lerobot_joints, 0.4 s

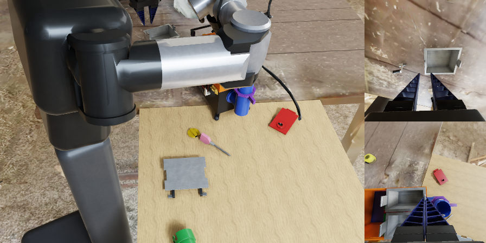R joints -92 -33 72 -92 -57 84 -4, 486 -17 216, 53 -4 -85, -7 -100 0, 4. L joints -58 82 -70 -61 106 68 8, 367 504 115, -1 -1 -100, 100 0 -1, 30. Camera -108 -718 895, 32 61 -73, 89 -46 0
{"right_j1.pos": -91.8, "right_j2.pos": -32.6, "right_j3.pos": 72.3, "right_j4.pos": -91.5, "right_j5.pos": -56.7, "right_j6.pos": 83.8, "right_j7.pos": -3.6, "right_grip.pos": 4, "left_j1.pos": -57.6, "left_j2.pos": 82.1, "left_j3.pos": -70.2, "left_j4.pos": -61.4, "left_j5.pos": 106.3, "left_j6.pos": 68.0, "left_j7.pos": 8.2, "left_grip.pos": 29}

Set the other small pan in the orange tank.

{"right_j1.pos": -91.4, "right_j2.pos": -32.5, "right_j3.pos": 72.6, "right_j4.pos": -91.3, "right_j5.pos": -56.3, "right_j6.pos": 83.3, "right_j7.pos": -3.6, "right_grip.pos": 0, "left_j1.pos": -57.6, "left_j2.pos": 82.1, "left_j3.pos": -70.2, "left_j4.pos": -61.4, "left_j5.pos": 106.3, "left_j6.pos": 68.0, "left_j7.pos": 8.2, "left_grip.pos": 28}
